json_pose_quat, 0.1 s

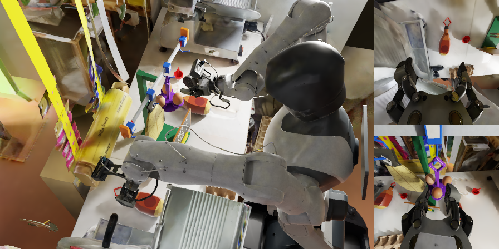R 473 -139 279, 94 2 -33, 1 -100 -2, 39. L 519 313 287, 24 -1 -97, -6 -100 0, 103. Camera 239 700 1335, 14 -53 -84, -97 -26 1
{"right": {"position": [0.473, -0.139, 0.279], "rotation": [0.011, -0.817, 0.003, -0.577], "gripper": 0.039}, "left": {"position": [0.519, 0.313, 0.287], "rotation": [0.002, 0.992, -0.028, 0.120], "gripper": 0.103}}

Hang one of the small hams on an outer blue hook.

{"right": {"gripper": 0.040}, "left": {"position": [0.526, 0.296, 0.197], "rotation": [-0.004, 0.998, -0.037, 0.046], "gripper": 0.104}}
